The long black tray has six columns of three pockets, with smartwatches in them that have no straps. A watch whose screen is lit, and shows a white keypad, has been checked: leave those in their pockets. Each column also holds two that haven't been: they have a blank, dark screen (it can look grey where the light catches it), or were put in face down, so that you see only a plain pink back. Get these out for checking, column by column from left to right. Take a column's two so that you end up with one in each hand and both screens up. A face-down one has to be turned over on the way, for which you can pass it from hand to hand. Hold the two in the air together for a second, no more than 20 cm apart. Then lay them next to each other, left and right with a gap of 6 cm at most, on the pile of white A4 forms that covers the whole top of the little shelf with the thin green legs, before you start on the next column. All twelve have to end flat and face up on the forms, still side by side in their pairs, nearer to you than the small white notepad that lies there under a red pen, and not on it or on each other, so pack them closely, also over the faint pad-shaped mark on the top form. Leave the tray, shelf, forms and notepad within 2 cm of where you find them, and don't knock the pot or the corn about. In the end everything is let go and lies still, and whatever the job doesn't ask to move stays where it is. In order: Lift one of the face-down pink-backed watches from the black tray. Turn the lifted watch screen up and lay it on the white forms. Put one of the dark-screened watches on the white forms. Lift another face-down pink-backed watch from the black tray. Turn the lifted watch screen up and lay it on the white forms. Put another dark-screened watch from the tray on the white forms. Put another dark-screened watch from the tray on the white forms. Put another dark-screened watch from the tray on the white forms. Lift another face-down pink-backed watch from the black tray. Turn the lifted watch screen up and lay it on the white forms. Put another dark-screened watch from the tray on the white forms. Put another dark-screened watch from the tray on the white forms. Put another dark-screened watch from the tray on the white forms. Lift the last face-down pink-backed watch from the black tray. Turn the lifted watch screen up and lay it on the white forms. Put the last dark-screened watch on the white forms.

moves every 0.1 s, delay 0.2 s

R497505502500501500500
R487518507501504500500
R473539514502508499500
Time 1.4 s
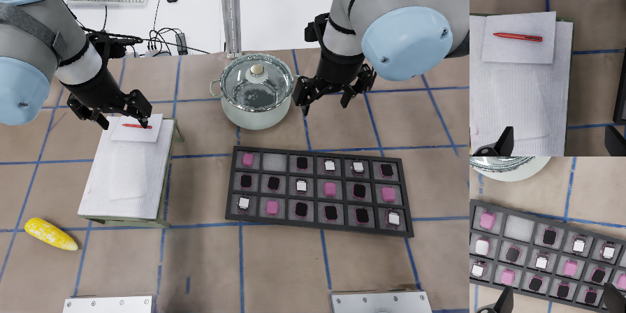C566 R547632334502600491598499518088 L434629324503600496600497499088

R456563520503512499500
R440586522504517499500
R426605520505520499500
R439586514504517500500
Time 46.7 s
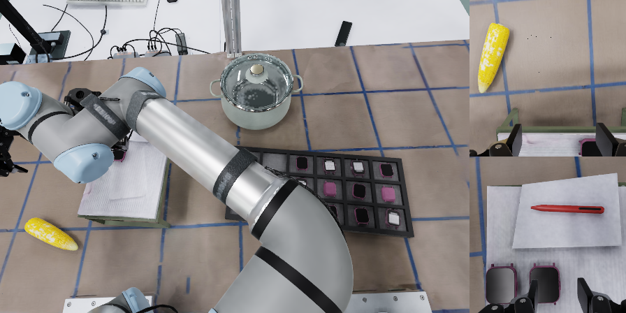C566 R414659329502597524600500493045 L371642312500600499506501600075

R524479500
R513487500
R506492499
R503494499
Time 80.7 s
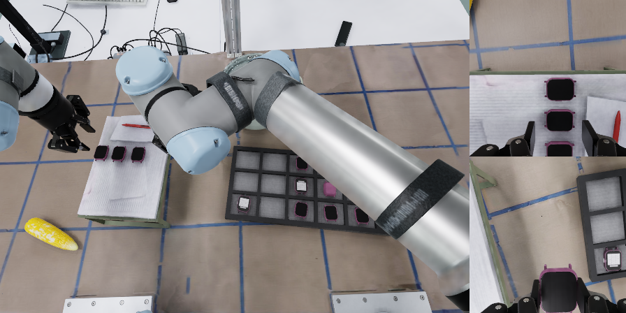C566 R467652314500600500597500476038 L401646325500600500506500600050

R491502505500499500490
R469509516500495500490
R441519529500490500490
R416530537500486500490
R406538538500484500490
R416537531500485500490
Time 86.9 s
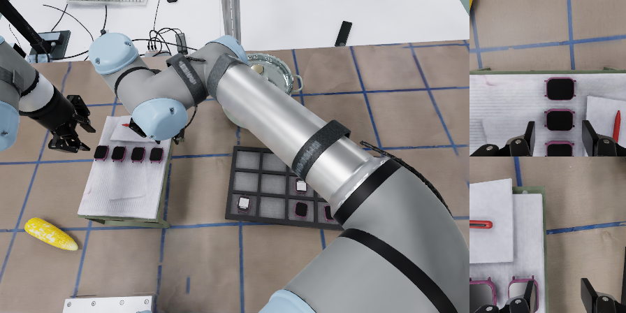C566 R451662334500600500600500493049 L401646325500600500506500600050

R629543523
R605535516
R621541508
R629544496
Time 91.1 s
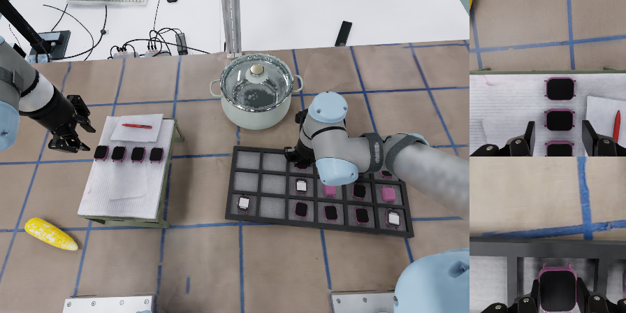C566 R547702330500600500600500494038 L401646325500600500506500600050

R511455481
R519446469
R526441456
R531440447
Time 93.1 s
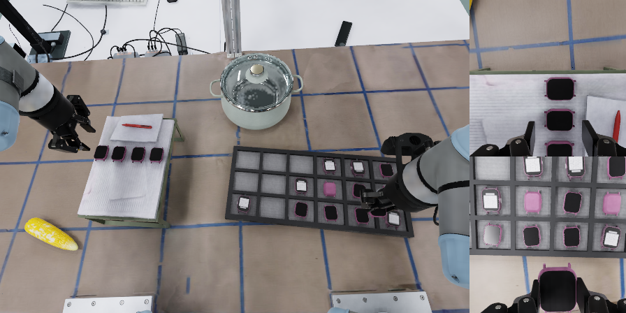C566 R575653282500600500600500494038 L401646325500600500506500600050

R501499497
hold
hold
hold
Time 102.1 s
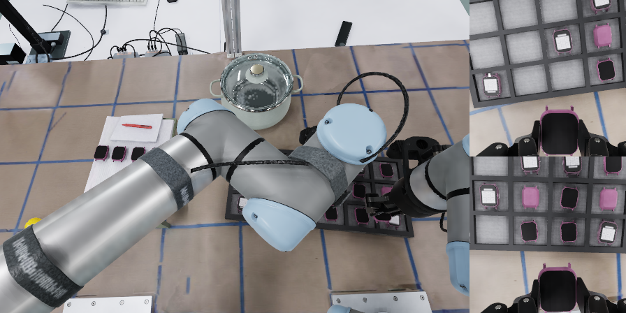C566 R576652280500600500600500494038 L533652286500600500597500476038

hold
hold
hold
L495501504
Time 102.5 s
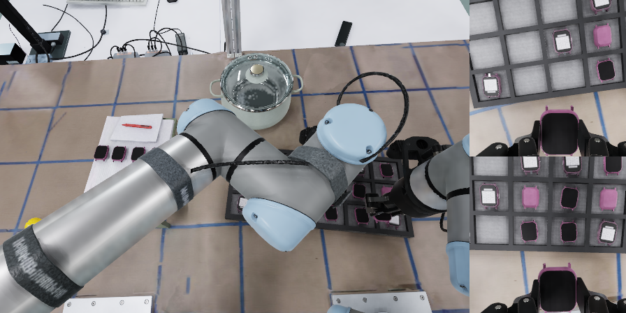C566 R576652280500600500600500494038 L533652286500600500597500476038

L482501515
L461502533500499500490
L435503552500498500490
L406504568500496500490
L378506578500495500490
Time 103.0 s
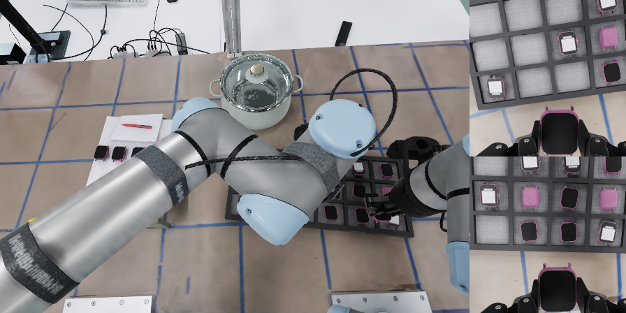C566 R576652280500600500600500494038 L529653289500600500597500476038

L398505562500496500490
L379506561500496500490
L361508557500495499490
L386506543500496499490
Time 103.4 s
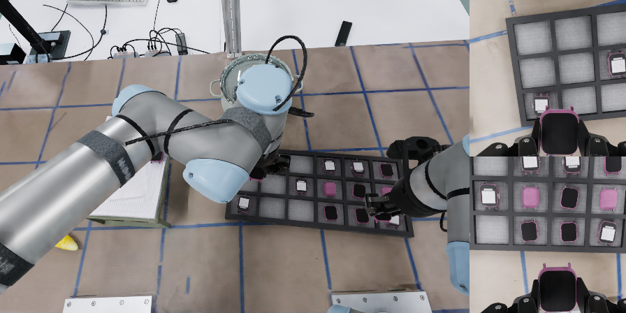C566 R576652280500600500600500494038 L505654306499600500598500480038

L366508539500495499490
L401506525500496500490
L380509520500496500490
L363511512501495500490
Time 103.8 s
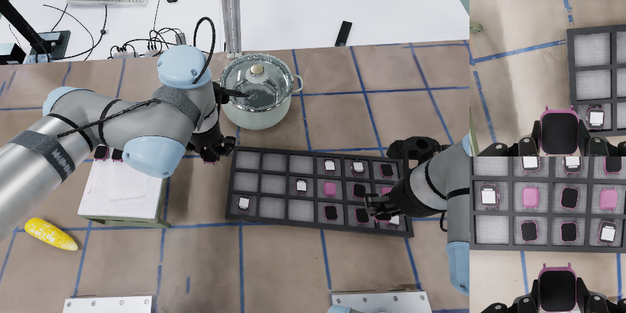C566 R576652280500600500600500494038 L475656318500600499599500483038

L387509507501496500490
L374511498501495500490
L371513488501495500490
L398510488500496500490
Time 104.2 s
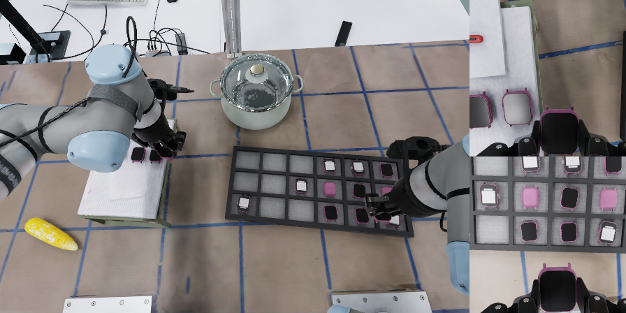C566 R576652280500600500600500494038 L446659322500600499599500487038

L396511480500496500490
L402512474500496500490
L407512471500496500490
L418511470500496500490
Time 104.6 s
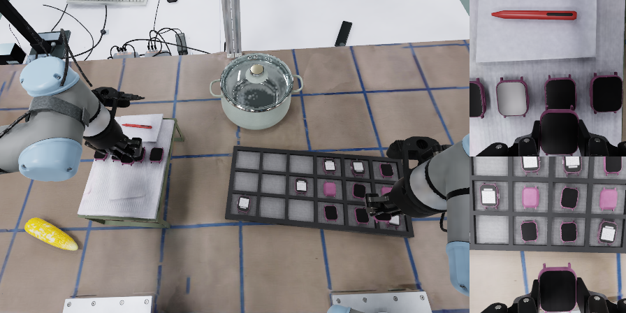C566 R576652280500600500600500494038 L419662319500600500600500490038

L438508475
L460505483
L477503490
L488501495
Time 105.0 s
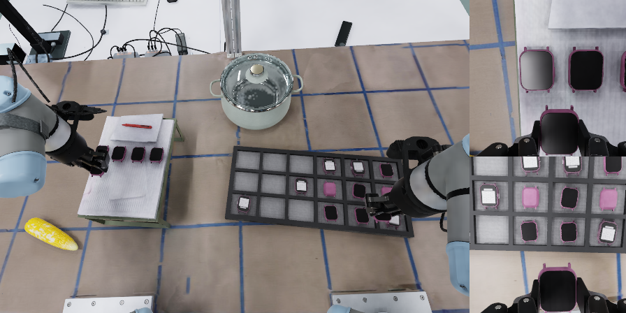C566 R576652280500600500600500494038 L399664312500600499600500494038

L494500498
L497499499
hold
hold
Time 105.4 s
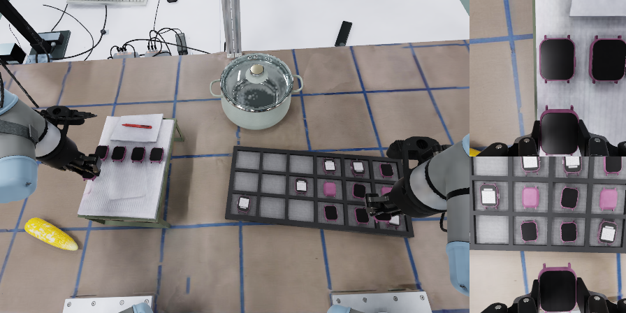C566 R576652280500600500600500494038 L395665310500600499600500494038

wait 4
L501504500
L502508499
L502511499
L501513499
L501513500
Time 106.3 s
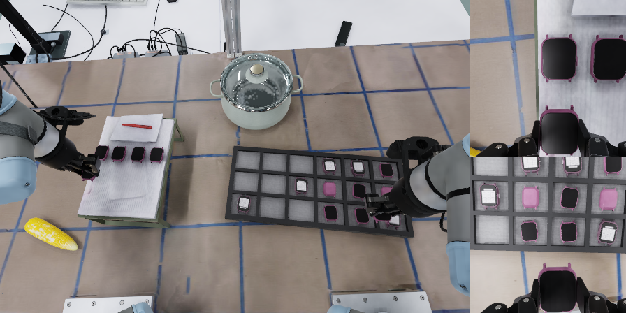C566 R576652280500600500600500494038 L394665310500600500600500494038

L501513500
L501511500
L501510500
L500507500500500500514
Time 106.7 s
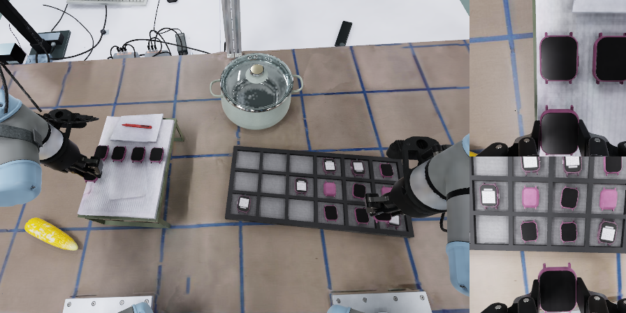C566 R576652280500600500600500494038 L395668310500600500600500494038

L500505500500500500506
L500504500500500500506
L500503500500500500506
L500503500
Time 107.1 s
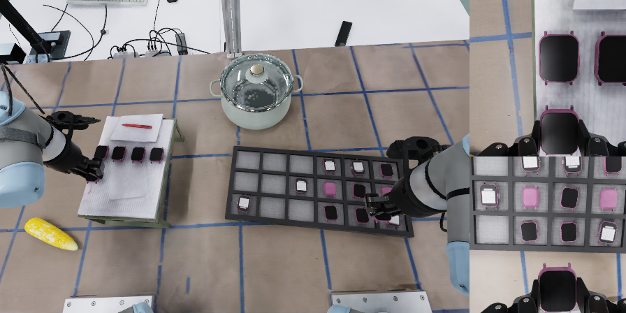C566 R576652280500600500600500494038 L395670310500600500600500494042

L500502500
L500494500
L500487500
L496477500
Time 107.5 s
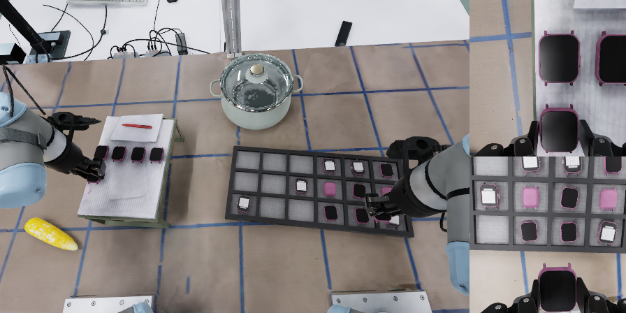C566 R576652280500600500600500494038 L395670310500600500600500494044

L492468501
L477457500500500500530
L462449499500500500530
L448444499500500500530
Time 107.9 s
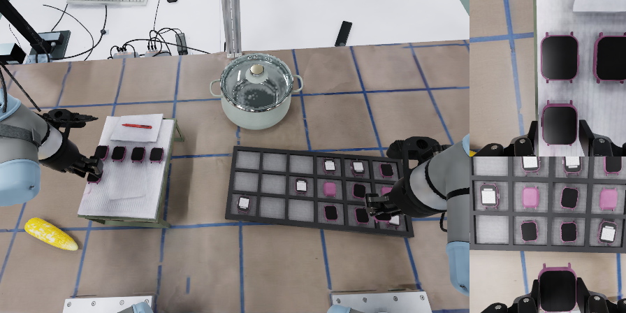C566 R576652280500600500600500494038 L394666310500600499600500494044

L438442498501500500530
L434446498501500500514
L434450497
L443458497
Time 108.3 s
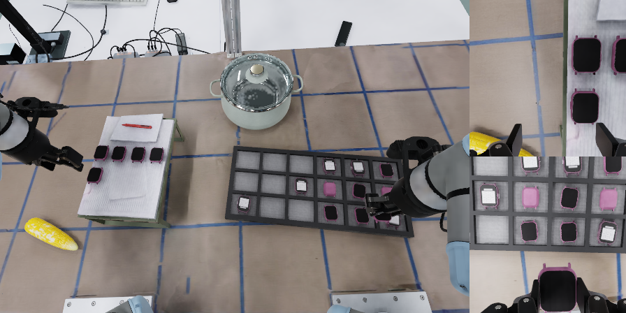C566 R576652280500600500600500494038 L383654310500600499600500494074

L451465497
L466476498
L479485499
L488491499
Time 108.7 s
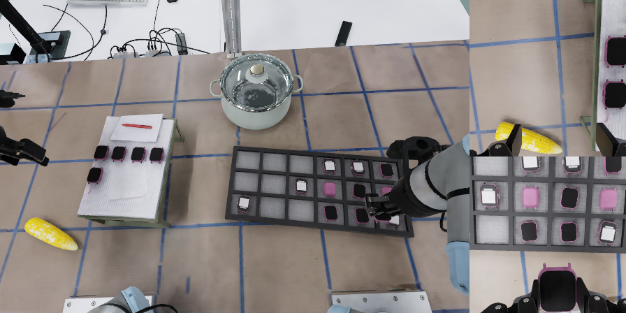C566 R576652280500600500600500494038 L369644309500600500600500494075

L494495500
L497497500
L499498500
hold
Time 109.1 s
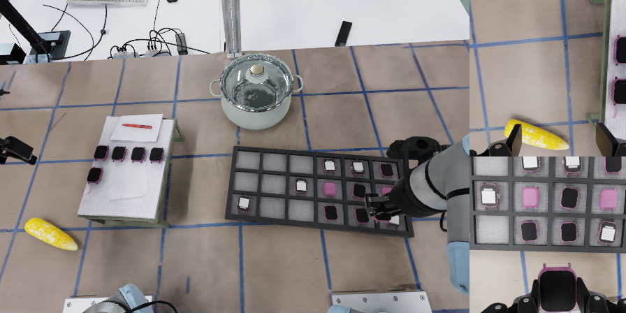C566 R576652280500600500600500494038 L365641309500600500600500494075

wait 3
R499498502
R496493509
R491485519
R484476533
R474467548
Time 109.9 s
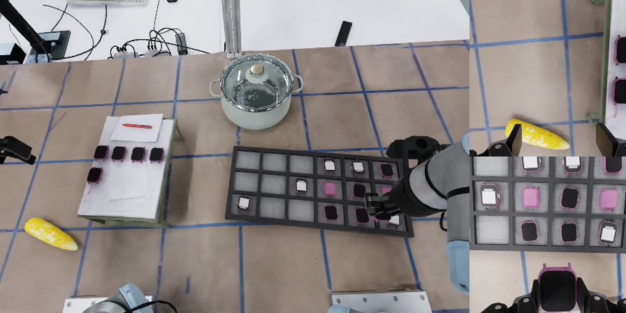C566 R576651280500600500600500494038 L365641309500600500600500494075

R463461562
R448458575
R431458585
R411461593
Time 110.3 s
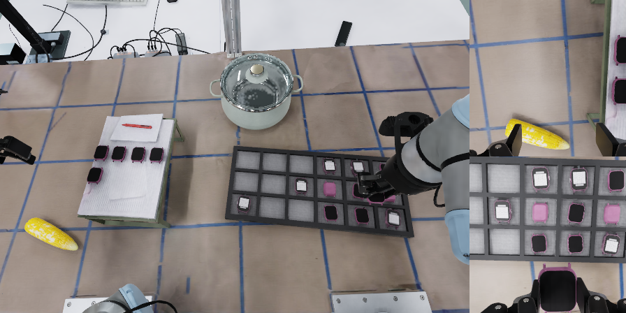C566 R571644291500600500600500494038 L365641309500600500600500494075

R425472573
R408477574
R389485573
R407490557
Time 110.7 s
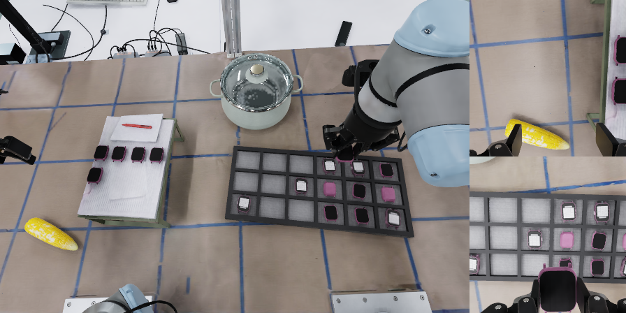C566 R553635311500600500600500494038 L365641309500600500600500494075

R384497558
R362505552
R385507539
R362515533
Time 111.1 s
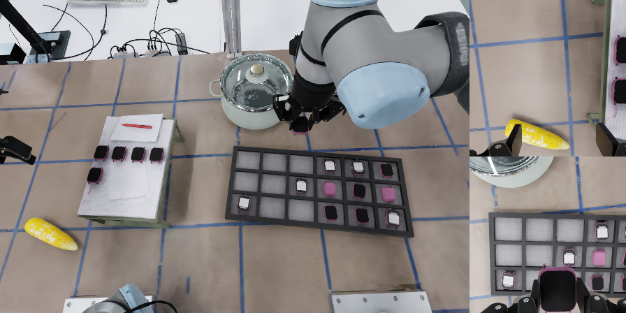C566 R529632326500600500600500494038 L365641309500600500600500494075

R396514520
R372522513
R351532502
R376528498
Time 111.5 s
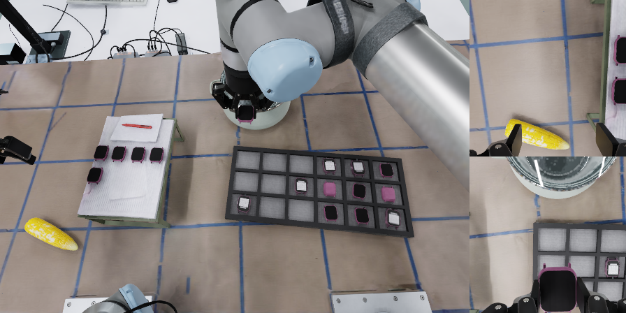C566 R499634335500600500600500494038 L365641309500600500600500494075

R359537485
R397529485
R382537473
R373544461
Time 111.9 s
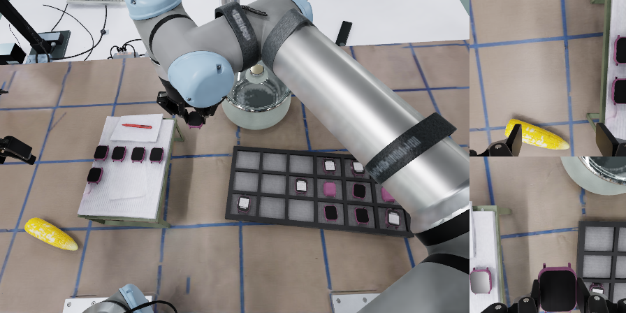C566 R467641335500600500600500494038 L365641309500600500600500494075

R397537466
R392542456
R397543450
R402544446
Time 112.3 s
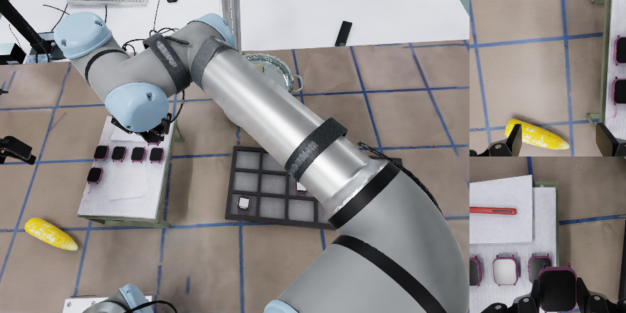C566 R440650328500600500600500494038 L365641309500600500600500494075

R414541448
R435532458
R457522471
R475513483
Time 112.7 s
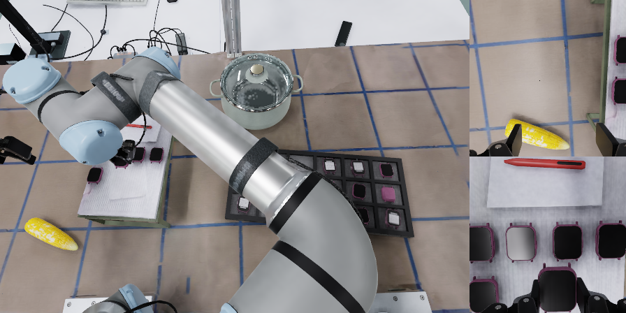C566 R417660316500600500600500494038 L365641309500600500600500494075

R487507491
R494504495
R497502498
R498501499
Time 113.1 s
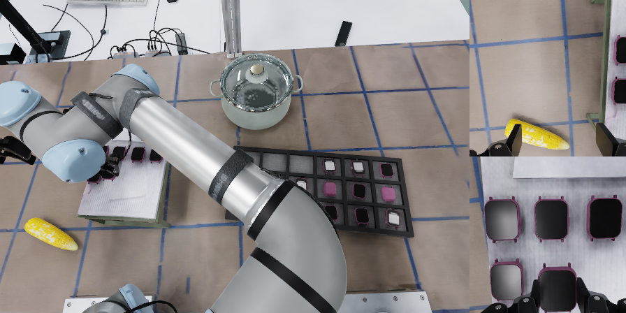C566 R409664311500600500600500494038 L365641309500600500600500494075

hold
hold
hold
hold
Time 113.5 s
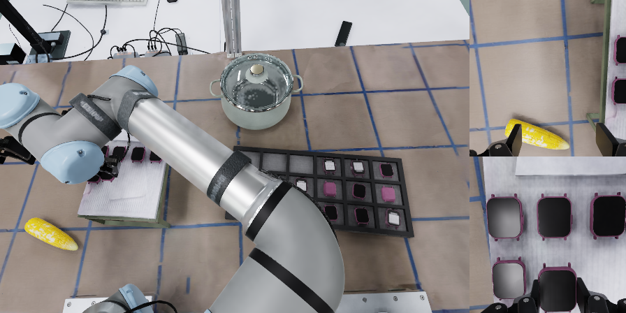C566 R408664310500600500600500494038 L365641309500600500600500494075

hold
R501504500
R502507500
R502510500
R502511500
R501510500
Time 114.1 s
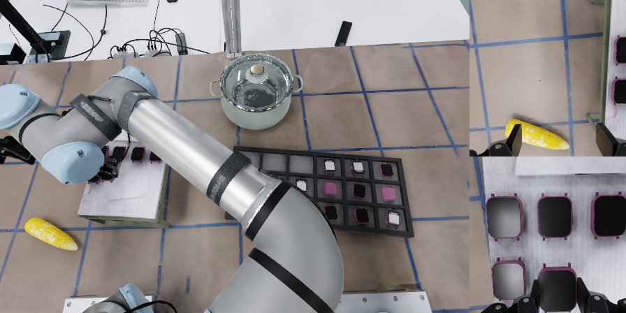C566 R408665310500600500600500494038 L365641309500600500600500494075

R501509501
R500508501
R500507501
R500504501500500500514
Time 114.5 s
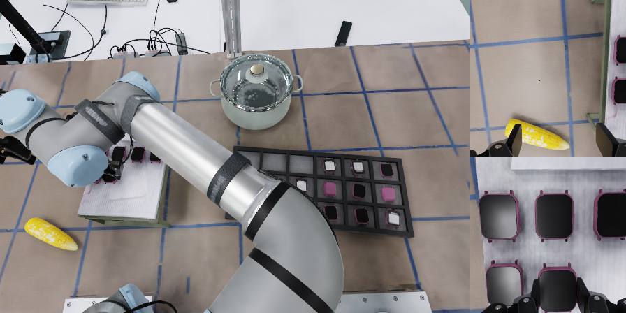C566 R409668310500600500600500494038 L365641309500600500600500494075

R501503501500500500505
R501502500500500500505
R501502500500500500505
R501502501
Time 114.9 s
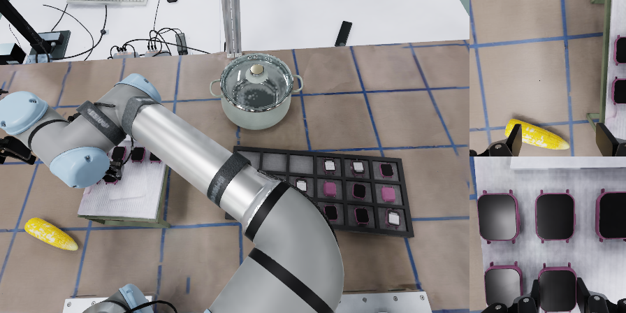C566 R409669310500600500600500494039 L365641309500600500600500494075

hold
R500493501
R500486501
R505470500500500500506
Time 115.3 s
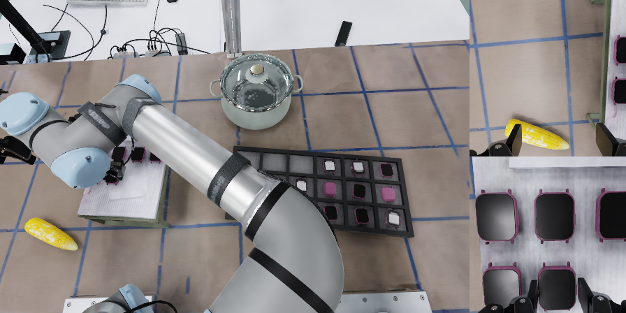C566 R409670310500600500600500494043 L365641309500600500600500494075

R509456500500500500506
R519451500500500500506
R528450501500500500506
R525462501
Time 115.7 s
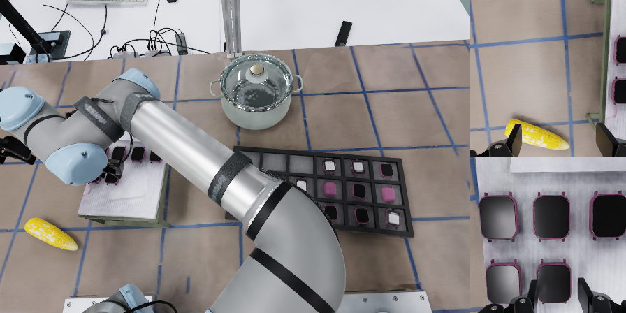C566 R410665310501600500600499494045 L365641309500600500600500494075

R519474500
R512485500
R506491500
R503495500
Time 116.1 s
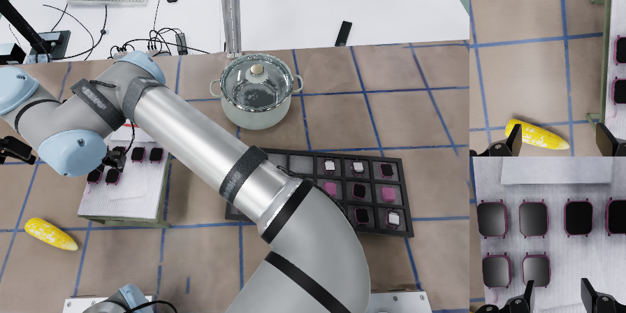C566 R415656310501600500600499494049 L365641309500600500600500494075

R502497500
R501498499
hold
hold
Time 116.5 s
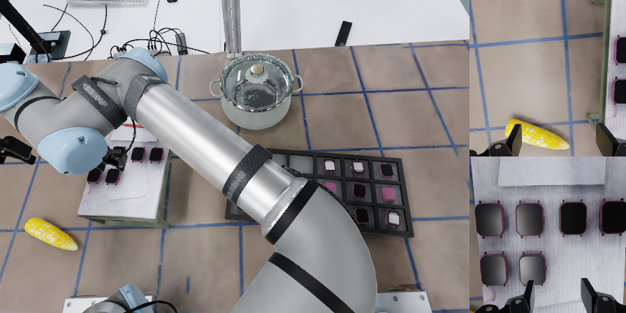C566 R416654311501600500600499494049 L365641309500600500600500494075

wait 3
R502501503
R510502510
R524505522
R542508536
R562511549500501501500
R582515558
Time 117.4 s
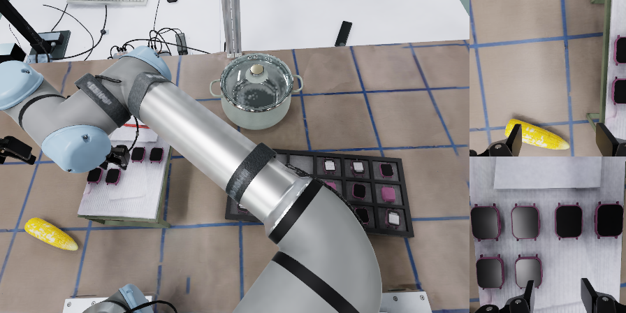C566 R419655312501600500600499494049 L365641309500600500600500494075

R602519564
R621523565
R598519549
R610522545500501500500
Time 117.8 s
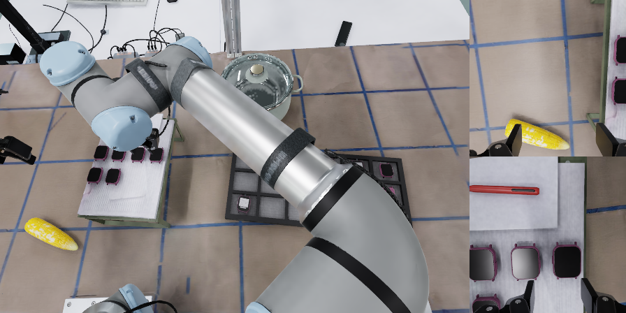C566 R437658326500600500600500493049 L365641309500600500600500494075

R622526538
R599521528
R616526523
R629530514500502500500
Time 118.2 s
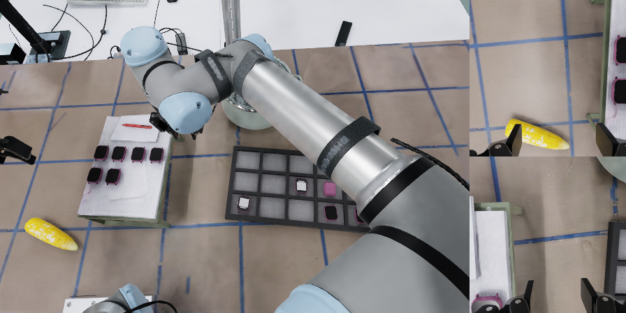C566 R463663338500600499600500493049 L365641309500600500600500494075

R605525508
R619529499
R626533488
R601527487
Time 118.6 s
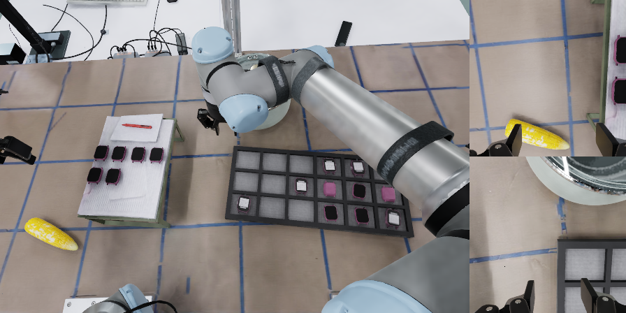C566 R491670342500600499600500492049 L365641309500600500600500494075

R609531477
R612534466
R617538454501501500500
R592530460
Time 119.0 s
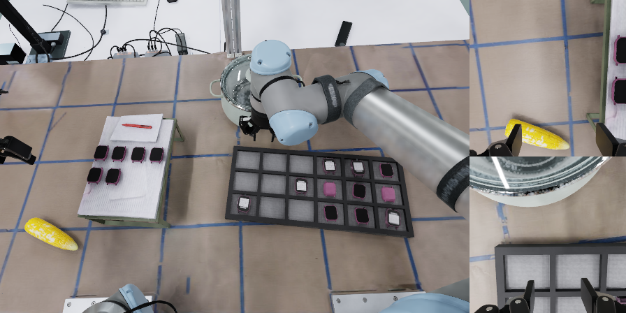C566 R518677340500600499600500491049 L365641309500600500600500494075

R587531452
R580531447
R577532442
R570531440500501500500
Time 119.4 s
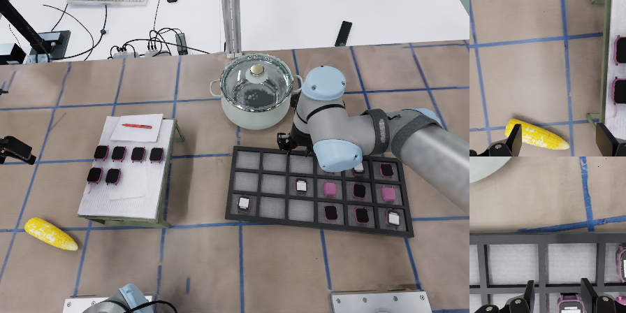C566 R543684330500600500600500490049 L365641309500600500600500494075

R559528444
R546523452
R532517464
R519511476
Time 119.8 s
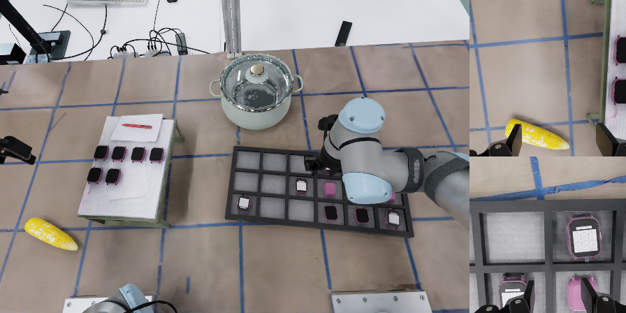C566 R560692316500600500599500490049 L365641309500600500600500494075

R511507486
R505504493
R502502497
hold
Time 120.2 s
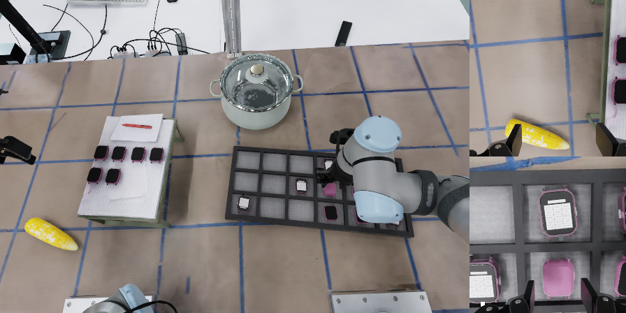C566 R566695309500600500599500489049 L365641309500600500600500494075

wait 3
L503502500499500499500
L512506500497501495500
L526513499494501490500
L545520498491502483500
